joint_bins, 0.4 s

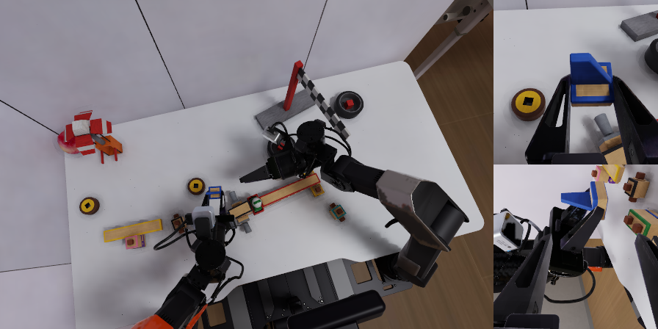R joints 33 115 -72 -24 56 63, 320 51 176, -3 98 -21, 14 -20 -97, 64. L joints -48 87 -24 -47 32 -14, 309 134 151, 92 -24 -31, -22 -97 11, 31. Camera 177 86 823, 27 -7 -96, -26 -97 0

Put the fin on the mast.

128 128 127 129 128 129 179 119 119 117 176 184 88 0
